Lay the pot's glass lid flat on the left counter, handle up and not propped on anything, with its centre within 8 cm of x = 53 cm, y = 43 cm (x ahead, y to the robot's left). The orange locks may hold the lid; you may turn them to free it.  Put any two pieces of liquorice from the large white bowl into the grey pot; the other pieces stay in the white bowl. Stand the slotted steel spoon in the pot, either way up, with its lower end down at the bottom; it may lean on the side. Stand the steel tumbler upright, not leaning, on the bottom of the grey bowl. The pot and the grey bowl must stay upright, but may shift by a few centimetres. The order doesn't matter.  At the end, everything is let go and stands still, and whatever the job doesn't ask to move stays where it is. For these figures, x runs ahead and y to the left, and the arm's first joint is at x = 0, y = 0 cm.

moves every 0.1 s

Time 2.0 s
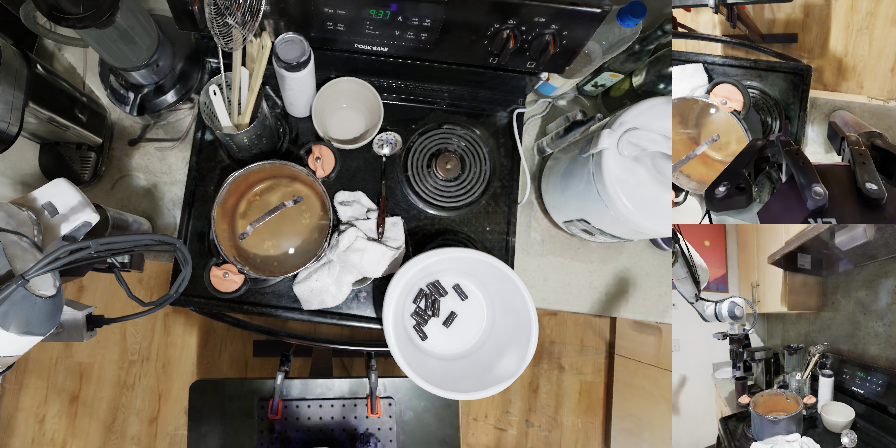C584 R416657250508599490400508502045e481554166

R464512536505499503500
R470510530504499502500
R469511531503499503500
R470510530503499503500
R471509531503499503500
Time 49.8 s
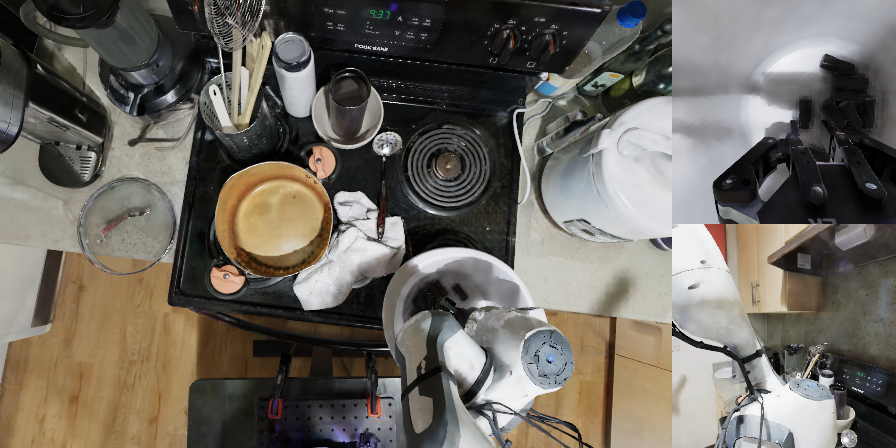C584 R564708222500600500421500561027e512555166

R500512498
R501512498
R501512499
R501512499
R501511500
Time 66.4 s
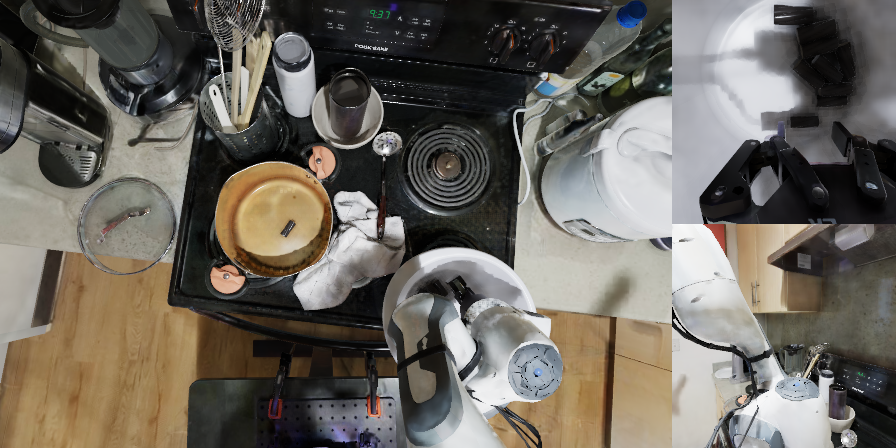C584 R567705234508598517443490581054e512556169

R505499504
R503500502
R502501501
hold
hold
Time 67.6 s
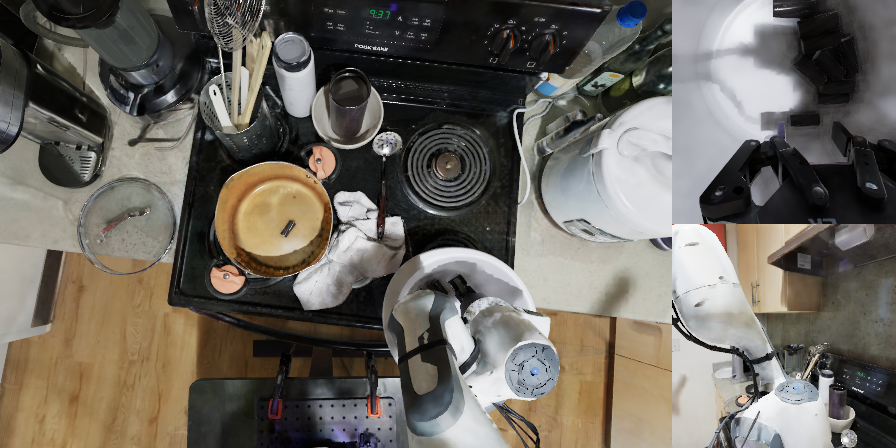C584 R568707234509598518443490581054e513557171

R501510500
R501510500
R501511500
R501511501
R501510501
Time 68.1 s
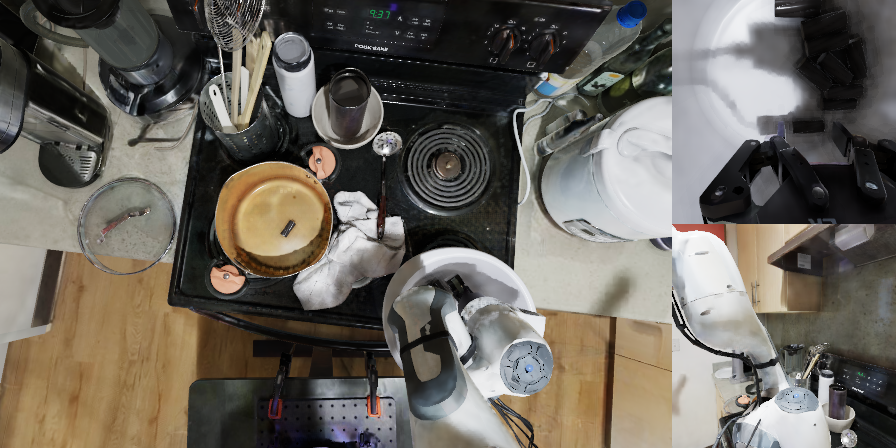C584 R568711234509598518443490581054e515559173

R501507501
R501504501
R501502501
hold
hold
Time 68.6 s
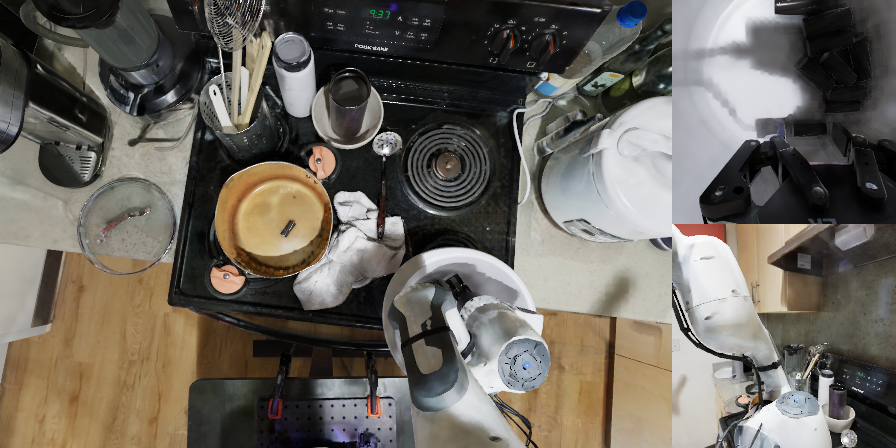C584 R568712235509598518443491581054e516560174

hold
hold
R500500499500500500460
R500500499500500500460
R500500499500500500460
R500500499500500500460
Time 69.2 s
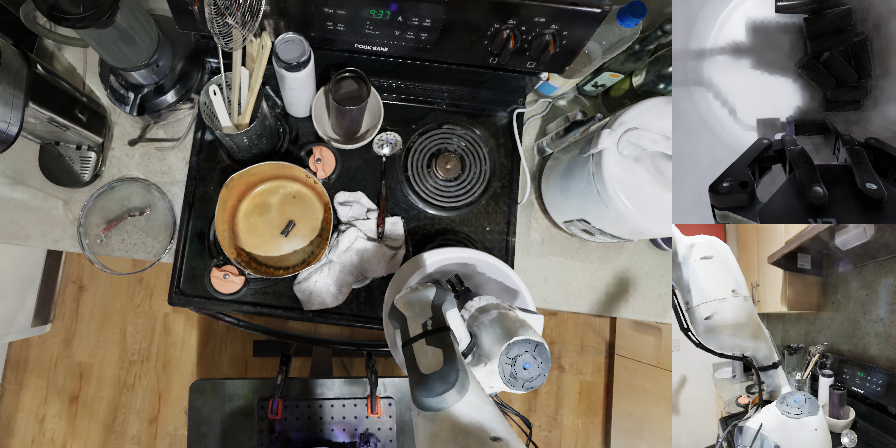C584 R568712234509598518443490581035e516560174

R499500500500500500465
R499500500500500500465
R499500500500500500465
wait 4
R500485499499498500490
R500470499498496500490
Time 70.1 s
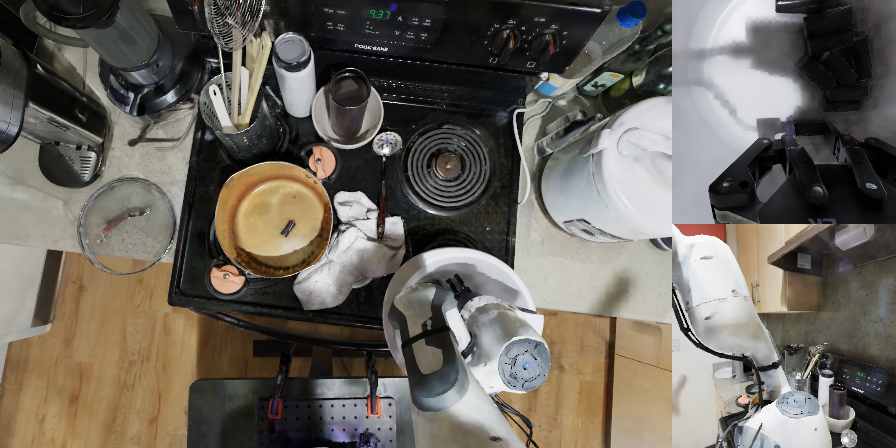C584 R569712234510598518441491581035e515559173

R497446501497493500490
R491426502497492502490
R478415505497490503490
R477433501498493503490
R471435501498492503490
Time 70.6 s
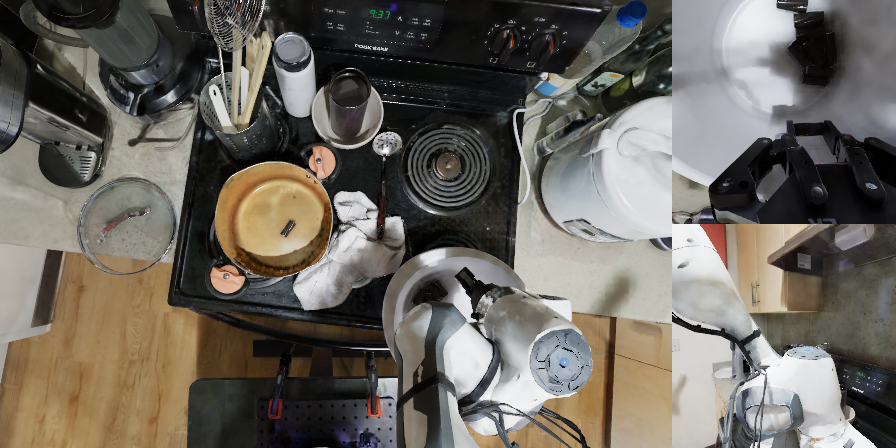C584 R567690239508598516431494572035e508552159

R459445505496491503490
R447448510494489502490
R444458515495489501490
R446468516495491501490
R451478514495493500490
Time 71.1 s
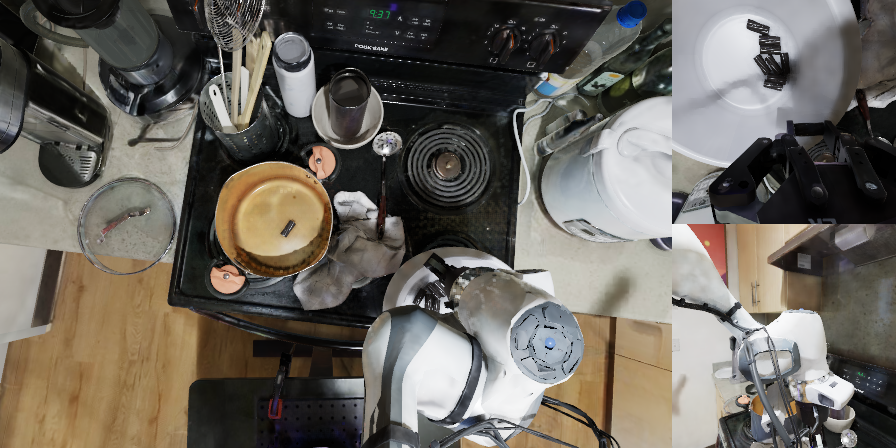C584 R549675246504599514421494561035e503549147

R466486508495495500490
R468491509496496500490
R467493510496496499490
R462494512495496499490
R467495510495497499490
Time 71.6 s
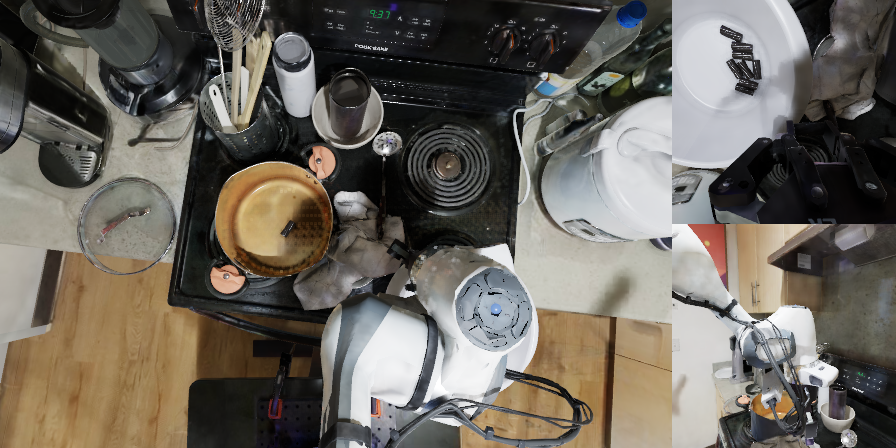C584 R535673251502599512416495554035e501549147

R467496512495497499490
R467498514495497499490
R464499516495496499490
R470500514495497499490
R468500515495497499490
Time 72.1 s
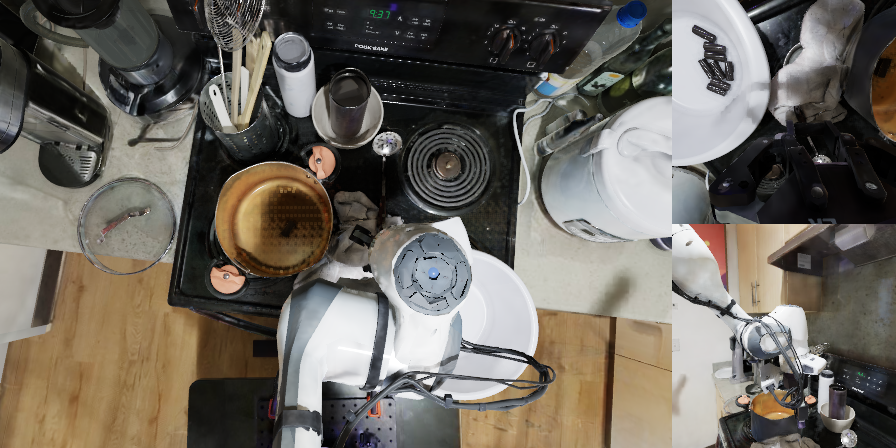C584 R521672257501600510412496548035e499549150

R467500516495497500490
R462499518495497500490
R468499515496498500490
R467500516495498500490
R465500517495497500490
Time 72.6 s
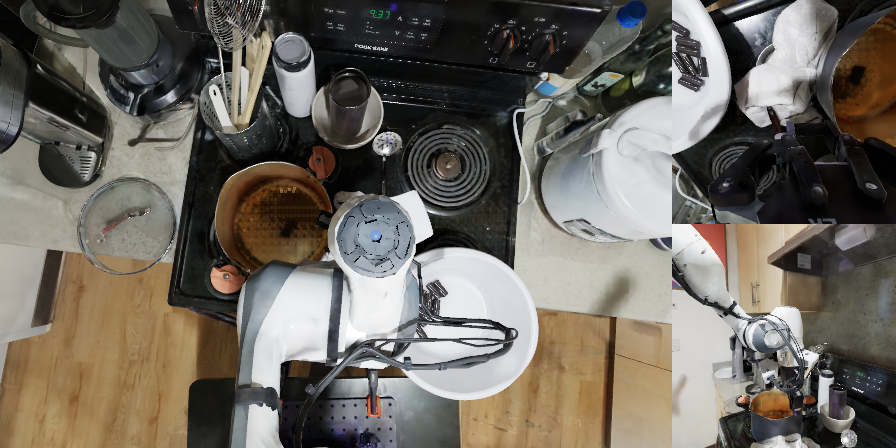C584 R508672264501600508409497541035e497550155

R461500519495497500490
R467500516496498500490
R466503516495498499490
R466505517495498499490
R462507519495497499490
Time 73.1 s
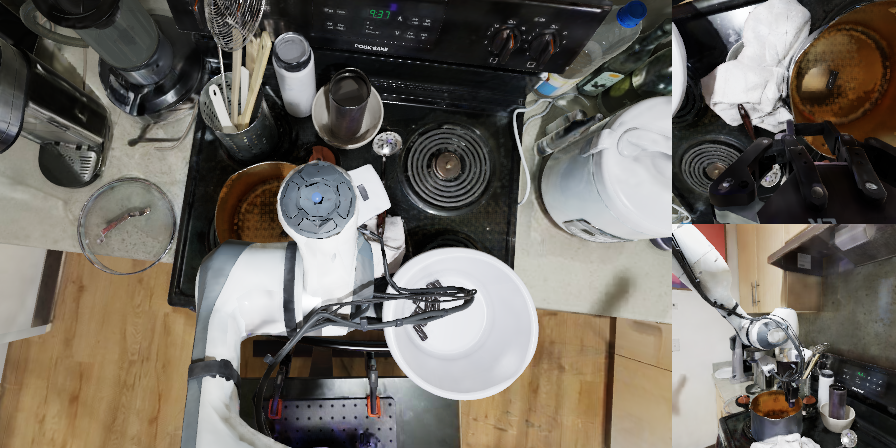C584 R494673270500600505406498534035e495551161

R469506516495498499490
R470513516495498499490
R471518516496498499490
R469524517496498499490
R474520514496499499490
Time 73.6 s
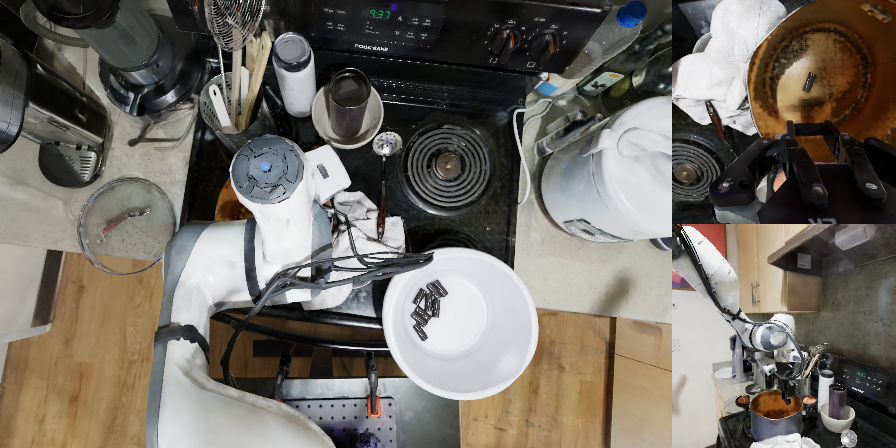C584 R482679275499600502404499528035e492555170

R478527514497500499490
R482533513498500499490
R483540513
R487534511498501499490
R490536509
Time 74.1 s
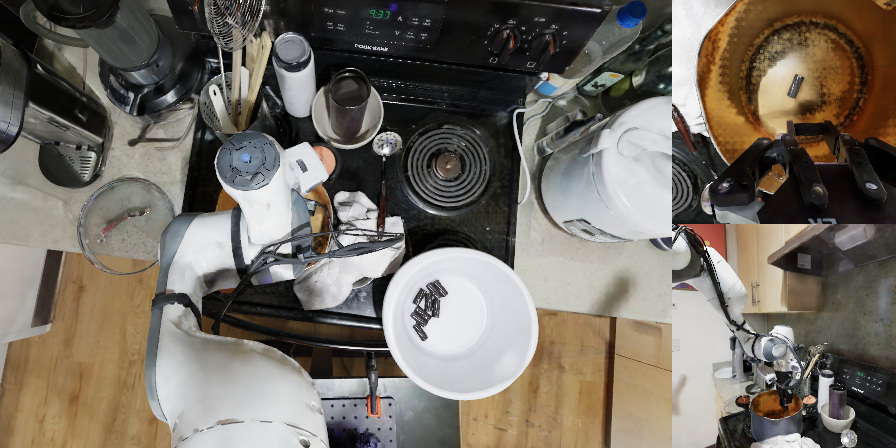C584 R475691278499600500403499524035e490560180

R494535508
R497534507
R498531505
R498526505
R498520504
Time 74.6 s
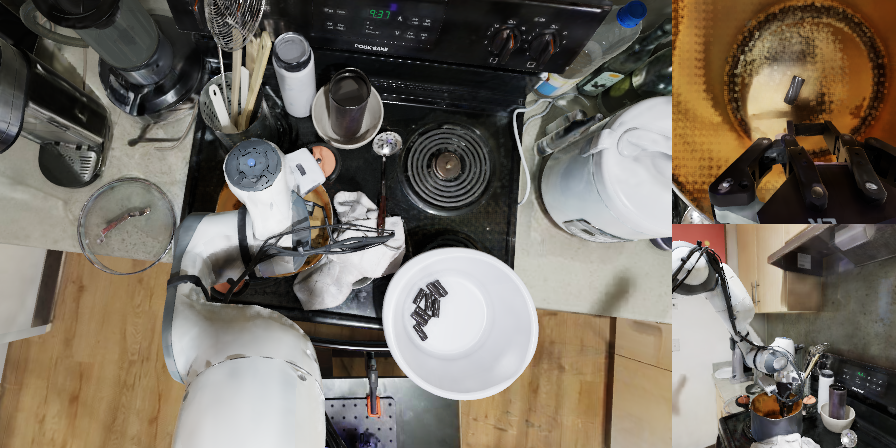C584 R473703279498600499403499524035e489565187

R499515504
R500512504
R500510503
R500509503
R501509502
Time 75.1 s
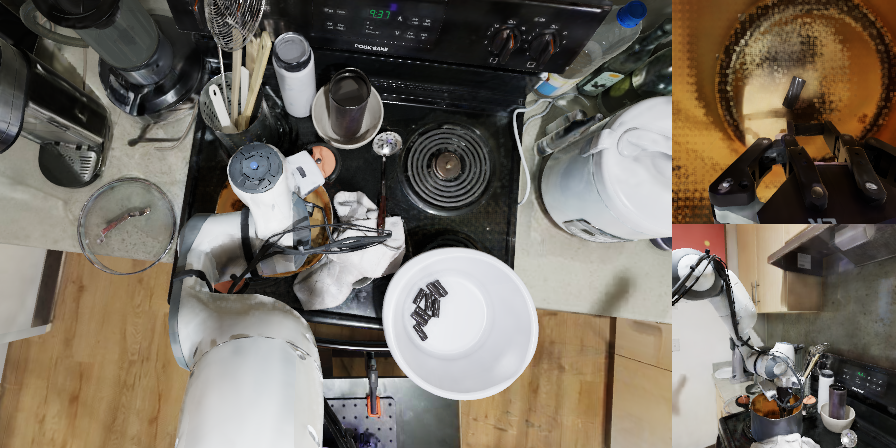C584 R473708280498600499403498525035e489567190

R501510502
R501507502
R501504503
R501501503
R501500503
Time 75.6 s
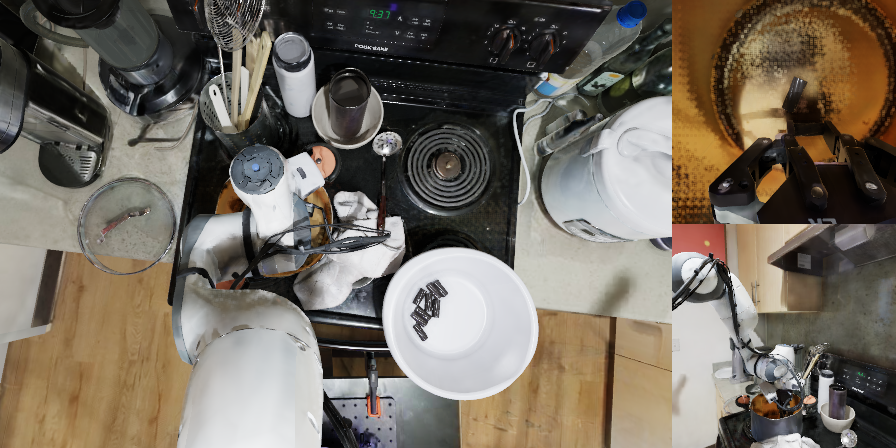C584 R473710280498600499403498525035e489568192

R501499502
hold
hold
R502500501
R503501500
